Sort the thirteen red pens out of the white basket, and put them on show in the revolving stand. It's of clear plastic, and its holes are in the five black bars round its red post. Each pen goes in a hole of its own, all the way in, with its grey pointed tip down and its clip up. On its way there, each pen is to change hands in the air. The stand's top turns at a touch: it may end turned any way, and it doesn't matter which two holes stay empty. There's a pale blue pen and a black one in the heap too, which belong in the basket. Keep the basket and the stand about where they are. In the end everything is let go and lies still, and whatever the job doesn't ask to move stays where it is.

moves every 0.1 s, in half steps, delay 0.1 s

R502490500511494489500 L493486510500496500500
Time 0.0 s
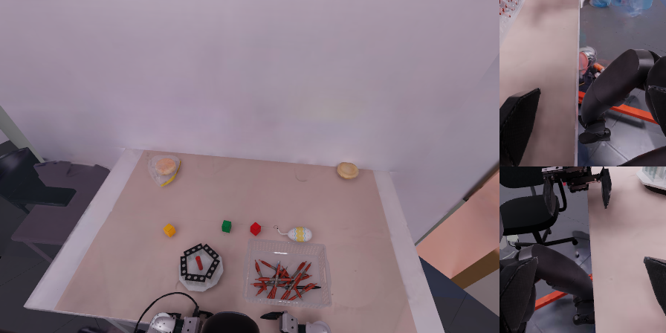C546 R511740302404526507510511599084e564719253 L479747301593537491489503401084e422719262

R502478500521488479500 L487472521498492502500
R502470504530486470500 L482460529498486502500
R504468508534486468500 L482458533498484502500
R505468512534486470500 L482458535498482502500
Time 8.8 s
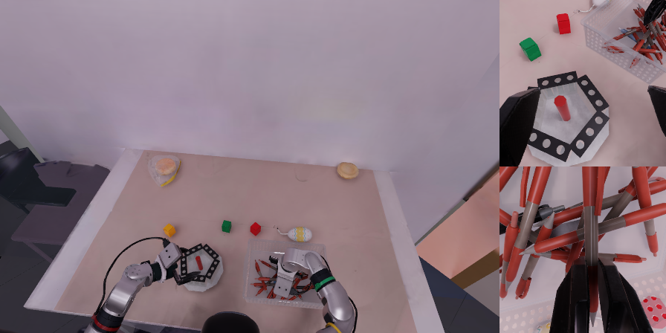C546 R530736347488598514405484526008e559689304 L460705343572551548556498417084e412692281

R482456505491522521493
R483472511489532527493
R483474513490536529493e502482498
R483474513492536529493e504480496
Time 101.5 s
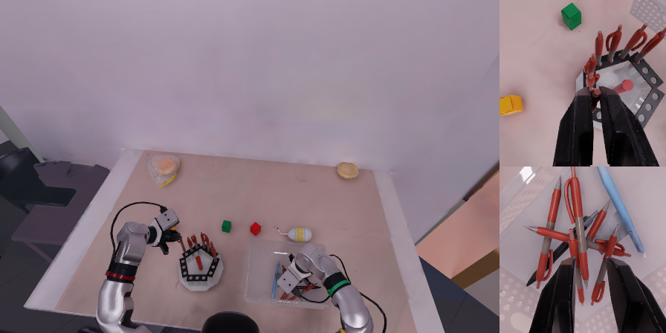C546 R540733341488599502432491573023e564679298 L447702363553575539560499420007e423676301

R511538555499526490500 L506504500
R511536551499524490500 L504504500
R514526539500520492500 L504500500
R511524523500512494500 L504500500
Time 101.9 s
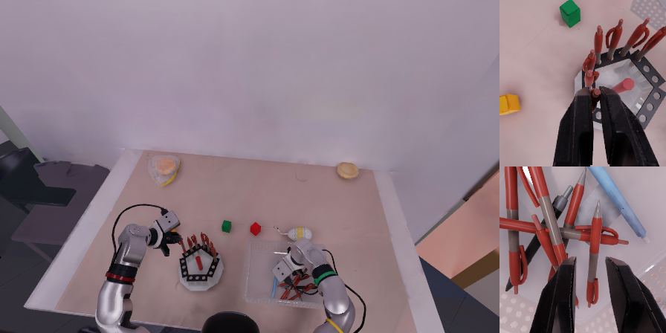C546 R540740350494600502442495581023e557684305 L447704362553575539560499420007e423677301

R509524510 L504498502
R504526504 L504500502
R502522502 L502498502
R502518502 L504498500
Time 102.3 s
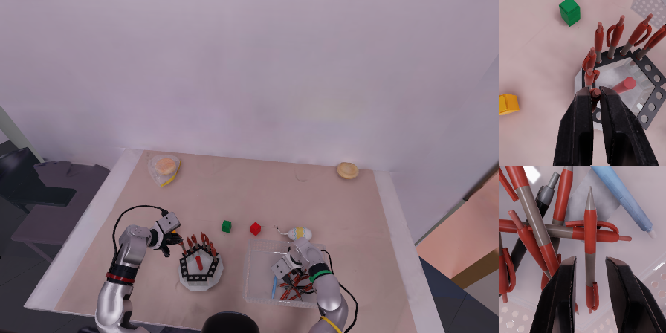C546 R541745352496600502446496584023e554687307 L447706362553575539560499420007e422677301

R502512502 L504496500
R502512502 L502498500
R500512502 L500498500
R500514502 L500500500
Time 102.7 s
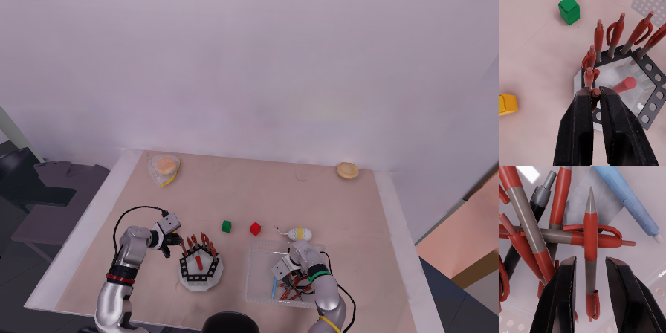C546 R541747352496600502446496584023e553688308 L447707362554575539560499420007e422678300

R500510502
R502504500 L502494500
L502492500
L502492500
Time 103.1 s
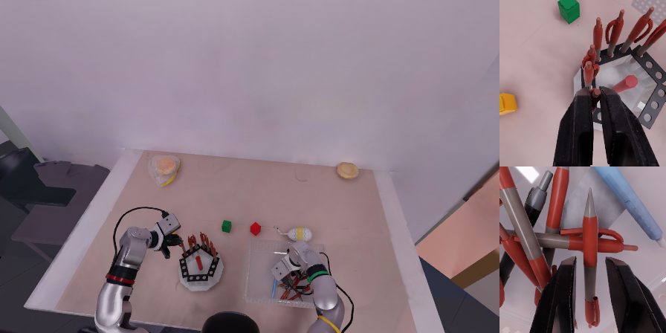C546 R541749352496600502446496584023e553689308 L447707362554575539560499420007e422678300

L502494502
hold
hold
hold
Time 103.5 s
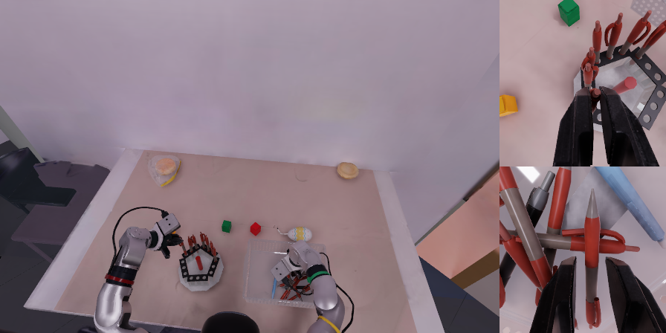C546 R541749352496600502445496584023e553689308 L447707362554574539559499420007e422678300

hold
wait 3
R500498502502500500477 L502520502496500500494
R500498502502500500477 L502542506494500500494
R500500502500498500491 L500550504
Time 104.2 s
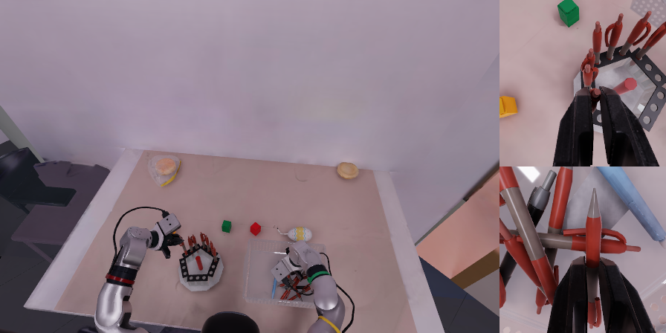C546 R541749352496600502445496583009e553689308 L447708363554574539559499419007e422679300

R498500500500500500493 L498544502
R500500500500500500493 L500526500498500500514
R498500500500500500493 L500512500500500500511
L500506498500500500507
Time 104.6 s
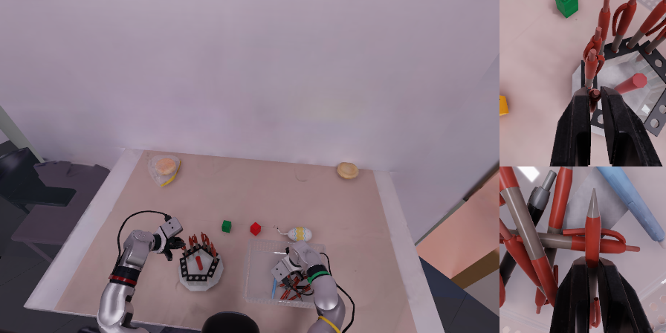C546 R541749352496600502445496583008e553689308 L447714363555575537559497419013e422681301

L498506498
L496504498
L496504498
R500488500 L496504498
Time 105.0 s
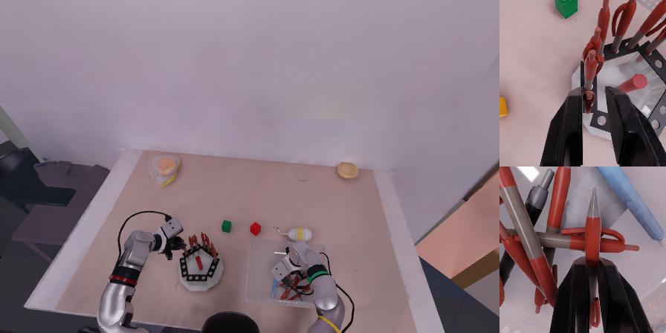C546 R541749352496600502445496583008e553689308 L447715363555575537559497419017e422681301

R500476500
R500450498 L481468487
R500432496 L465436476
R481438487504486502493 L496442464490502495500
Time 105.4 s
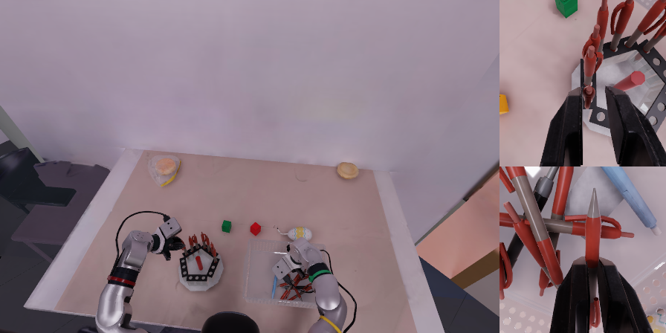C546 R543743352498600503445497583008e554686307 L446711362555574538559497419017e421680300

R467458478510470499494 L536470458477504489500
R471482480508474498493 L536494468479504491500
R471486482510470495493 L542494468479504489519
R471480482514468493493 L552494467477506485519
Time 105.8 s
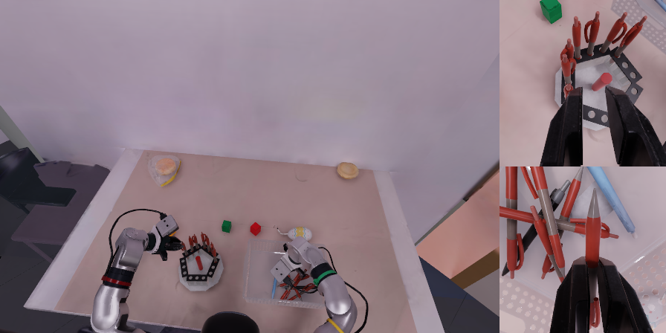C546 R539736350498600507434494575008e558680304 L449704356559574531558488420021e421677299

R467474476516460491493 L564490462473508482511
R462478472516458491493 L564492462471510480500
R462480472516458491493 L560492465471508480500
R464478472518458491493 L556494467473508480500
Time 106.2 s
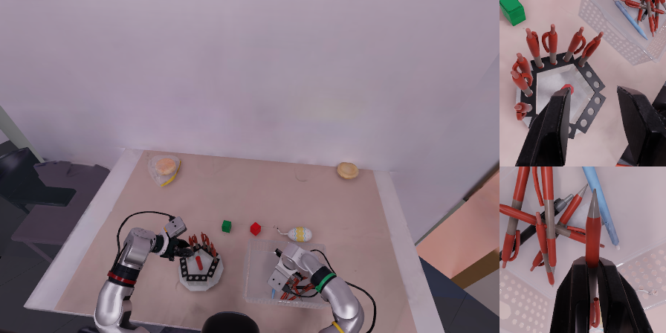C546 R534731346501599516419491558008e560676302 L458703351568571518553470421035e423676301

R462478474518458491493 L554494469473508480500
R462478474518458493494 L554494469473510480500
R463478476518458493494 L554496471473510480500
R462478474518458493493 L553498473473508480500
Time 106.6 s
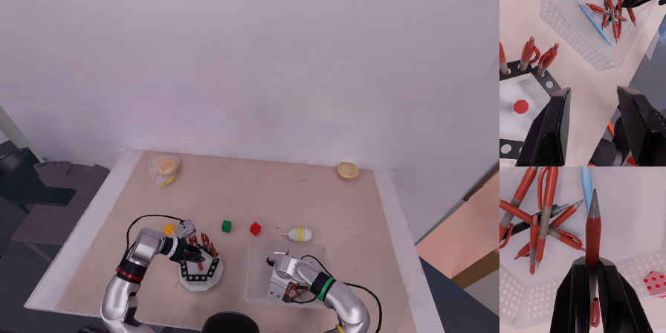C546 R528728341501597526407492536008e562674299 L468703345576565503544451424035e425677304

R460478472518456491494 L551500475475508479500
R462478472518456491494 L547504477475508481500
R462478472518456491493 L547506477475508479500
R462480472516456493494 L549506477473508480500
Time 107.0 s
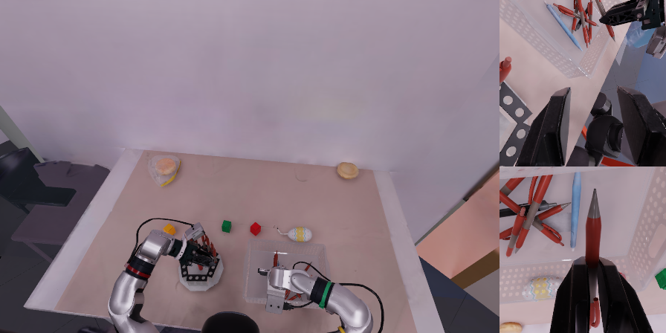C546 R522724337499593536401495510008e562671298 L476703341583554489533436431035e428679307

R462480470516458493494 L551508477473508480500
R464480470516458493494 L551506479475508479500
R466480472516460493493 L549508479477508479500
R471484476514466493493 L543506482479508481500
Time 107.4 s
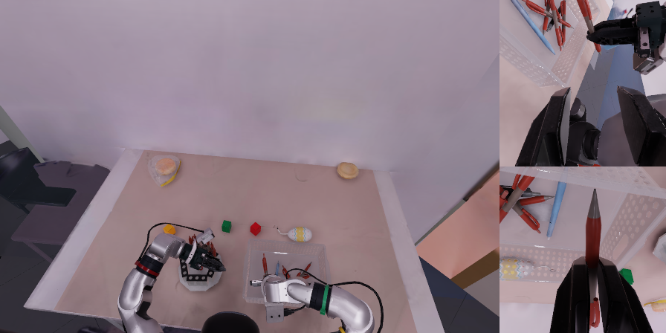C546 R516720332493590543401500485008e562669297 L485705337588542478522422441035e431684310

R475488479512472493493 L535504484483506485500e515508509
R479490481510478495493 L529502488487504489500e510502507
R483492485508482496493 L525506489490504493500
R485494489506484498493 L522504491490504493500
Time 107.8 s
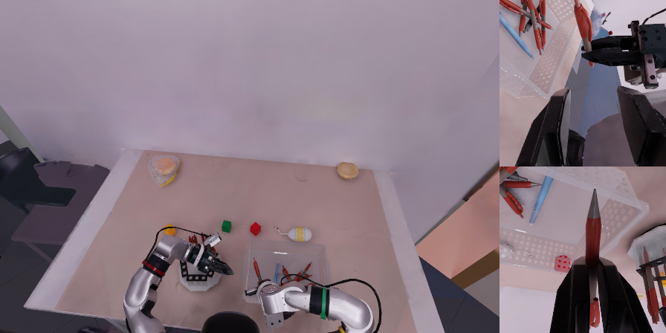C546 R512717328488587548405504470008e561668297 L491706335591532472513415449035e433686311

R487496491504486498494 L520504491492504494500
R489496491504488498493 L518506493492504494500
R489496491504488498493 L518506491492504494500
R487496491504488498494 L518504491492504494500
